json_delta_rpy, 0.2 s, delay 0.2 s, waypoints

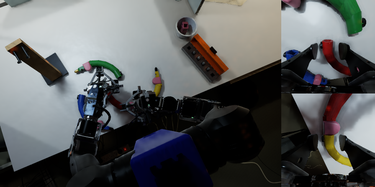R 173 -6 28, 8 24 -97, 96 -28 1, 61. L 317 89 26, 24 -8 -97, -29 -96 0, 61. Camera 93 12 919, 14 -6 -99, -41 -91 0

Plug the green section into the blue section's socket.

{"right": {"position": {"x": 34.9, "y": 5.1, "z": 43.7}, "rotation": {"roll": -0.6, "pitch": 1.0, "yaw": -14.5}, "grip": 0.72}, "left": {"position": {"x": 8.1, "y": 51.3, "z": 36.0}, "rotation": {"roll": -1.3, "pitch": 0.2, "yaw": -6.2}, "grip": 0.73}}
